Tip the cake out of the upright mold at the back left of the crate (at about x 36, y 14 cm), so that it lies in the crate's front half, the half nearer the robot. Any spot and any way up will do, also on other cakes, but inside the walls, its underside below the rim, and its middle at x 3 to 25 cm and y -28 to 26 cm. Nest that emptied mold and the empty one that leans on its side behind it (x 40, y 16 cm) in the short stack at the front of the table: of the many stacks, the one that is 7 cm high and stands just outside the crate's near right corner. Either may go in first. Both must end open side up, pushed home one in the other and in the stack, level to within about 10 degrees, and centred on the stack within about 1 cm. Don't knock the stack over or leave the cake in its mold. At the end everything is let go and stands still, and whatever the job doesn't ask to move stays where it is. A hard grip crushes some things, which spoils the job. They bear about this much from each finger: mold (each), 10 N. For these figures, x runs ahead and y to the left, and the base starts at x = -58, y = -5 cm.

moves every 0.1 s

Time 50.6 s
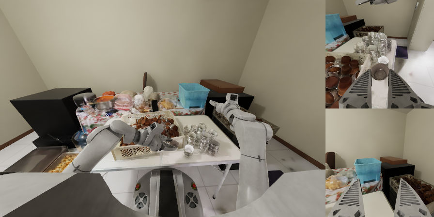C527 R611567412528515595596499471119e556598267 L516613350575557533535507407054e405584261 E500527

L505508495499501500500
L505506495e499499502
L505505496
L505505496499501501500
L505505495
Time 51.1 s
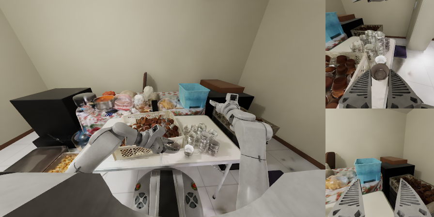C527 R611567412528515595596499471119e556598267 L518615348576558531534506406054e405584261 E500527

L503504497
L501504498
L501503499
hold
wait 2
L514502506501501501500
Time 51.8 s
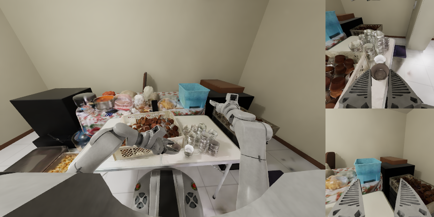C527 R611567412528515595596499471119e556598267 L520616347575558530533506406054e406584263 E500527

L528503511
L524499513
L524498514501500501500
L530501515501501502500
L525498513
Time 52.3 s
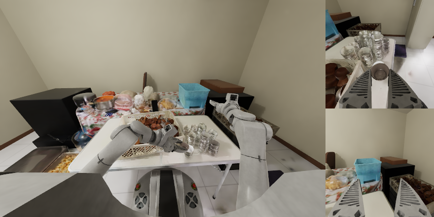C527 R611567412528515595596499471119e556598267 L534618352575560529531508405054e414586275 E500527

L521498513
L521502511501500501500
L521502510
L512499507
L506504504
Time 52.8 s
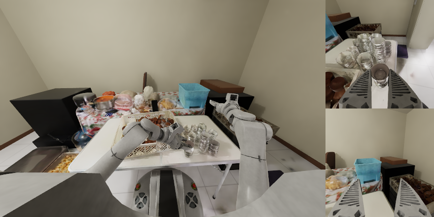C527 R611567412528515595596499471119e556598267 L542619356574560530531509405054e421586282 E500527

L504510502
L505511501501501500500
L503506500
L501506500
L500507500
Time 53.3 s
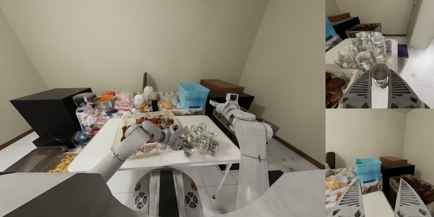C527 R611567412528515595596499471119e556598267 L543622357574560530530510405054e421587281 E500527

L500508500
L500508499
L500508499
L500507499
L500504500499500500514
